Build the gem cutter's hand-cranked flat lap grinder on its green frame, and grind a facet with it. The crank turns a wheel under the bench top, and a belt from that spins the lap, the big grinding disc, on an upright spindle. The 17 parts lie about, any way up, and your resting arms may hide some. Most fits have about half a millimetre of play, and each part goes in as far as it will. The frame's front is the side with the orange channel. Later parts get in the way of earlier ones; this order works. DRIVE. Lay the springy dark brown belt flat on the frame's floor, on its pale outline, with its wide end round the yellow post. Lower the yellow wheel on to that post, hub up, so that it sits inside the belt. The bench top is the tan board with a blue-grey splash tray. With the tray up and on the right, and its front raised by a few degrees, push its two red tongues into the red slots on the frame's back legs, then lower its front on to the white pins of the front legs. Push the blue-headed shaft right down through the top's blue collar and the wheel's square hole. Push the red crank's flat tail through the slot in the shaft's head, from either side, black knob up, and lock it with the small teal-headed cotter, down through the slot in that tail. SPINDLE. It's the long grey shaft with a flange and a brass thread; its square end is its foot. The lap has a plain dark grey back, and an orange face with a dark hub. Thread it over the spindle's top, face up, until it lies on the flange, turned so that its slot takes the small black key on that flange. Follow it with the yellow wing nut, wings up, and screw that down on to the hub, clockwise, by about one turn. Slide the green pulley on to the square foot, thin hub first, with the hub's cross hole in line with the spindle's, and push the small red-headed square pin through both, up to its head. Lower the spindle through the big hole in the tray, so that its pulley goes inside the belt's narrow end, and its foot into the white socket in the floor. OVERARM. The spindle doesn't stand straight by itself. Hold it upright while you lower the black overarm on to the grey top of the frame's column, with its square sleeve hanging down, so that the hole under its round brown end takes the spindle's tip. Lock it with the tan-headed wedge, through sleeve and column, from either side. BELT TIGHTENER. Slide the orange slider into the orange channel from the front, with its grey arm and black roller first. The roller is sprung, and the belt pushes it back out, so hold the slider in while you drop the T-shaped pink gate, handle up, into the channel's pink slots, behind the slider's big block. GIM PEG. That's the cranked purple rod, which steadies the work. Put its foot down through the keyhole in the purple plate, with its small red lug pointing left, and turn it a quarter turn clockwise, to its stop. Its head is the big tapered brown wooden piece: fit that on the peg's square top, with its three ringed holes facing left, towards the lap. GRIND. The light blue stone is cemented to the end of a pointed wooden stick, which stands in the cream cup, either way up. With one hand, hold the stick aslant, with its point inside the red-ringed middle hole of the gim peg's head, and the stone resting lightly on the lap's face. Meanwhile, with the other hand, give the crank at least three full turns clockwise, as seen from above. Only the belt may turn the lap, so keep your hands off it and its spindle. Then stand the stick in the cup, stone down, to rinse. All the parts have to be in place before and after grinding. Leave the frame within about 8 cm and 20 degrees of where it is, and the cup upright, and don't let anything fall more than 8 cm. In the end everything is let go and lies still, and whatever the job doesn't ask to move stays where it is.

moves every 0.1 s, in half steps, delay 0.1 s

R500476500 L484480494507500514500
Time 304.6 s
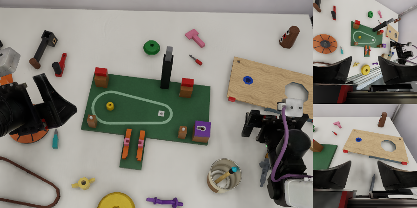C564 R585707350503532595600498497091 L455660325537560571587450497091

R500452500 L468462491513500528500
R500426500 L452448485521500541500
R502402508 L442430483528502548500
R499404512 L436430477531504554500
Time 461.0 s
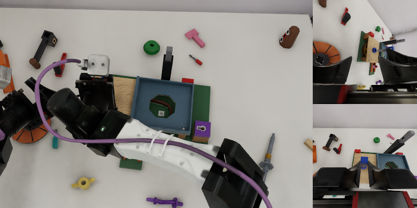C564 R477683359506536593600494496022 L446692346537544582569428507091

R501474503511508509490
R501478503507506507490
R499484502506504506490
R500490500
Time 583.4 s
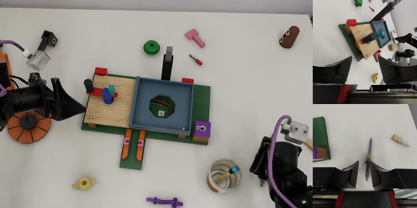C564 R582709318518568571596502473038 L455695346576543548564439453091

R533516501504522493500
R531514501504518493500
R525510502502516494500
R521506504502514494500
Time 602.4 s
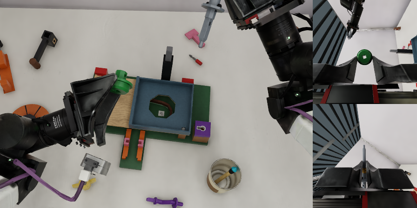C564 R529592359445446564498577563012 L487635330594478527517597520052

R505484474508496506490 L547434455557508497490
R505486474508496506490 L555430465554508495490
R504488479507498504490 L552434480545506494490
R503492485505498503490 L558432496536504490490
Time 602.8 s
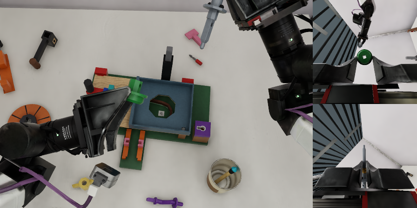C564 R530590356446443562496575566012 L497625321595471511521587544052

R500496493 L566434506529502488490
L574438511523502487490
R497506505 L558448517517498489490
R497508505 L548462525509494489490
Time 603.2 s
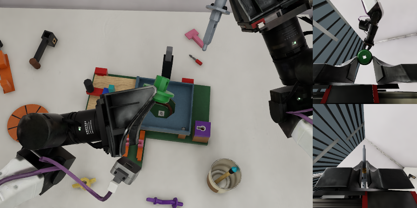C564 R530589354446441560495573568012 L506619320594467501528581551052

R498508506 L540470527504492491490
R498506506 L543474526501492491490
R497506505 L542480528499492494490
R498506506 L534482528499492494490
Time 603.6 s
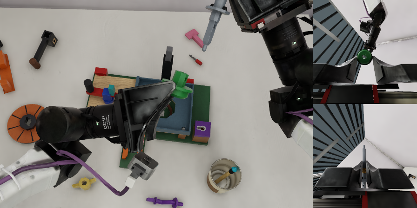C564 R530589354446441560495573568012 L514617321594465498531580551052

R498506506 L527480528499492494490
R498504506 L524484528498492496490
R498506506 L524486526498492496490
R498504506 L523484523499492497490
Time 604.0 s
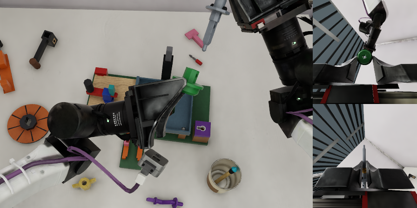C564 R530589354446441560495573568012 L517616322593464498532580551052

R498504506 L523486523498492496490
R498504506 L519488522499492497490
R498504503 L513490523499492497490
R498504503 L510490521499492497490
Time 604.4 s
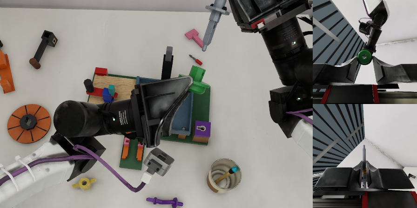C564 R530589355446441560495574567012 L519616322593463498533580550052

L508488520499492497490
L507486519499492497490
L507486519499492497490
L506490516499492497490
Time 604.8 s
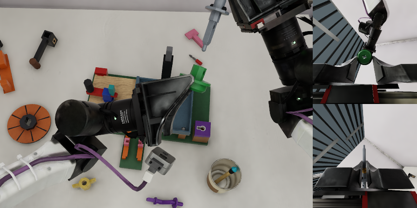C564 R530589355446442560495574567012 L520615323593462499533580551052

L506500513
L506506509
L504506505
L503504502
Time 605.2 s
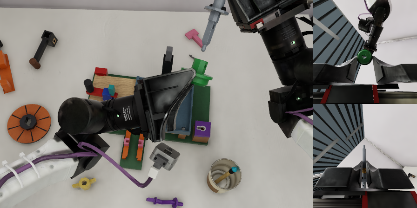C564 R530589355446442560495574567012 L520614325592461502532579552052

hold
hold
hold
hold
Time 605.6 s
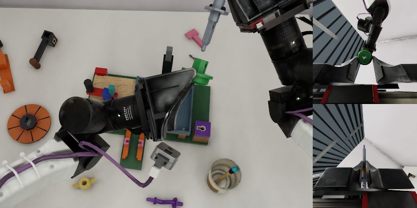C564 R530589355446442560495574567012 L520615325592462502532580551052

hold
R501502496
R500506493500498500490
R499510490497498501490
R500512486
R501506484
R502498482
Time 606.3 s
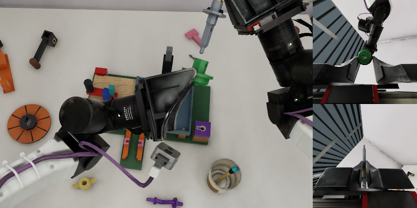C564 R529592355445444562495576565012 L520615325592462502532580551052

R508488481
R508486481
R508486481
R508484481
R508484481
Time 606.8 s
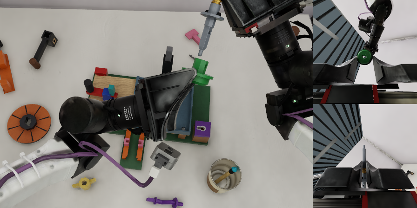C564 R529593355445444562495576564012 L520615325592462502532580551052

R507484486
R506492492
R502500501
R499504504
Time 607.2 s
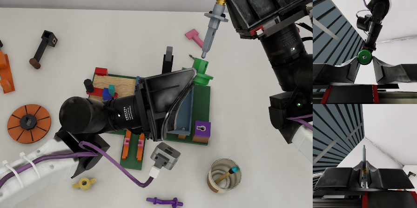C564 R529591352445442560494575566012 L520615325592462502532580551052

R499504504
R499504504
R499504504
R499502504
R499502504
R499502504
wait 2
R499502504
R499502504
R499502504
hold
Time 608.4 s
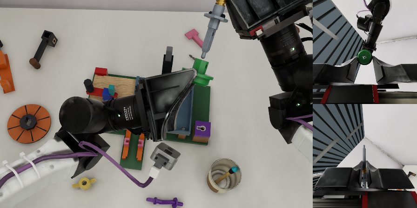C564 R529591353445442561494575566012 L520615325592462502532580551052

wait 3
R501502496
R498504492
R497508486
R498510482
R497508476
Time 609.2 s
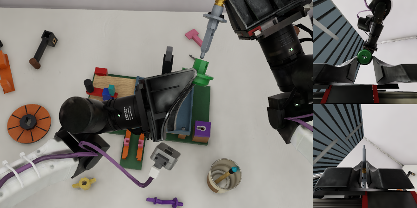C564 R529593353446443562494576565012 L520615325593462502532580551052

R497502469504500501490
R495498468
R492494468507498497490
R488492471506496494490 L498498503
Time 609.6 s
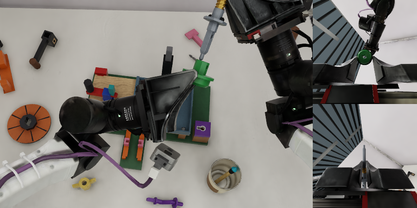C564 R531594354449443564494577564012 L521615324593462501532580551052

R488494471506494494490 L498498503
R488494471506494494490 L498498503
R488494471506494494490 L498498503
R489494473506494494490 L498498503
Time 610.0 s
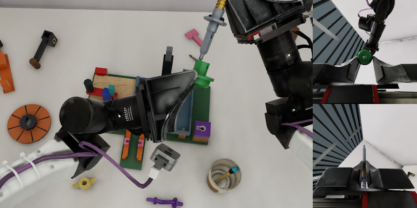C564 R531594353450442564495576565012 L521615324593462500532580551052

R487496477503492495490 L497498505
R485500483502492497490 L497500505
R486504488501492496490 L496502509
R486506493499492497490 L496502509
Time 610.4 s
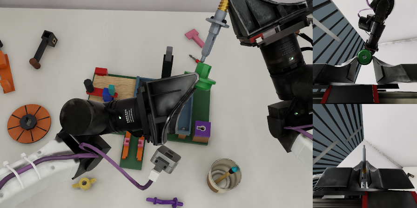C564 R531593351450441563496574567012 L521614323592462499533579552052

R486506493499492497490 L498502511
R489506491499494497490 L498502511
R493504488501496498490 L498504511
R492506483 L496502509
R490508479 L495502511
R487510477499494497490 L497502512
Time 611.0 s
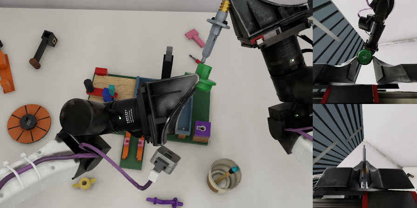C564 R532593351451441564497574567012 L522614322593462498533579552052

R482512476501492496490 L496502514497494501490
R477512473499488494490 L493502517496494499490
R473514472500486493490 L492500519496492499490
R471516471500484493490 L493500522496492499490
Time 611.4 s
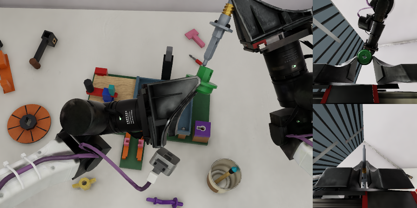C564 R533593349453440565499574568012 L522615321593463495534579552052

R468518469498482492490 L492500523494490498490
R466518472498482492490 L491498525494488498490
R463518476498482492490 L491498528494488498490
R462518477497480493490 L490498529492486497490
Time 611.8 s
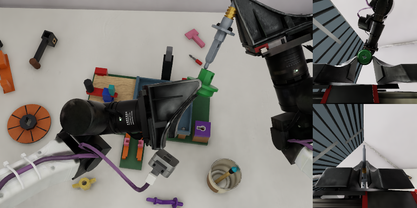C564 R534593347455439565501573568012 L522615320593464493534578552052

R461518479497478493490 L490498529492486497490
R460518481497478493490 L490498529492486497490
R460518481498478492490 L490498529492486497490
R460518481498478492490 L490498529492486497490
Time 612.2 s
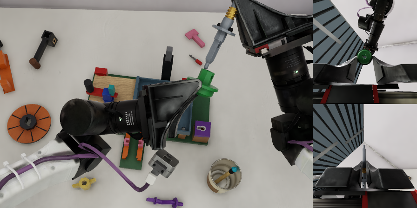C564 R534592347455439565501573568012 L522615320593464493534578552052

R460518481497478491490 L490498529492486497490
R462514489498478492490 L490498529492486497490
R465508496498476492490 L490498529492486497490
R464502503498476492490 L490498529492486497490
R467496509498476492490 L490498529492486497490
R470492516499476490490 L490498529492486497490
R477490523498478492490 L490498529492486497490
R486490529497482493490 L491498528492488497490
R492486533496486495490 L492500526494490498490
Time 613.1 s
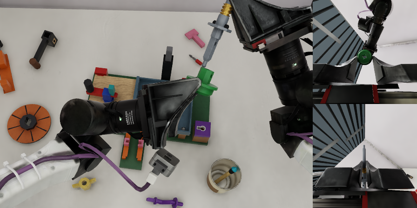C564 R531591348449439561498572570012 L522615321593463495534578552052

R497490529497490498490 L492500519494492498490
R501494524496494499490 L495500511
R508494524493500503490 L503502495
R515488524494502506490 L504502491
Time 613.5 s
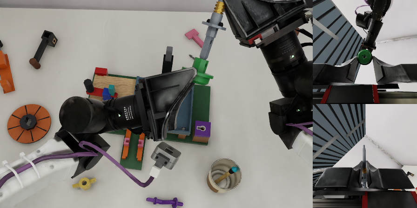C564 R528591349443441557497572570012 L520614325592462503531580552052

R516488523496504507490 L504502491
R516486523497504505490 L504502491
R514486519497502505490 L504502491
R513488516498504506490 L504502491502506501490
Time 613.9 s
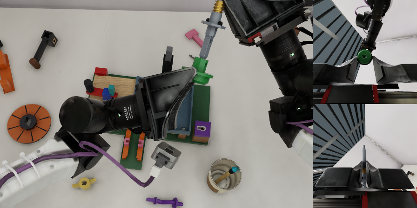C564 R528591350442442557496572569012 L520614325592462503531580552052

R514492512498504506490 L504504491502506501490
R513492509499506504490 L504504491502506501490
R513492506501506506490 L504504491503506502490
R511492505502506504490 L504504491
